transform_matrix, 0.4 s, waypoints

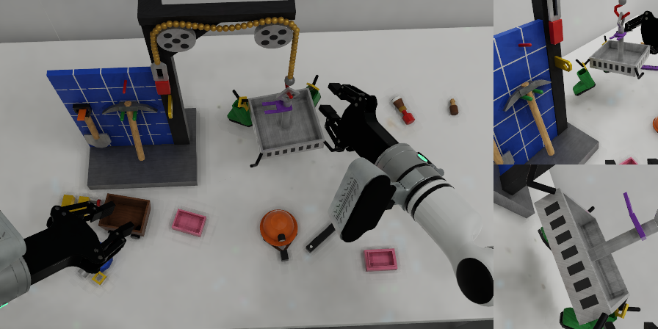R 487 -93 108, 86 37 -36, 48 -32 82, 29. L 316 204 142, 53 -61 -59, -76 -65 0, 30. Camera 102 53 794, 39 -2 -92, -6 -100 0
right matrix: -0.187 0.476 0.859 0.487 0.876 -0.315 0.365 -0.093 0.445 0.821 -0.358 0.108; gripper: 0.029
left matrix: 0.383 -0.758 0.527 0.316 -0.451 -0.652 -0.610 0.204 0.806 -0.004 -0.592 0.142; gripper: 0.030

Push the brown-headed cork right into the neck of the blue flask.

right matrix: -0.160 0.506 0.848 0.489 0.858 -0.353 0.372 -0.103 0.487 0.787 -0.378 0.111
left matrix: 0.384 -0.758 0.527 0.316 -0.450 -0.652 -0.611 0.205 0.806 -0.003 -0.591 0.142; gripper: 0.029
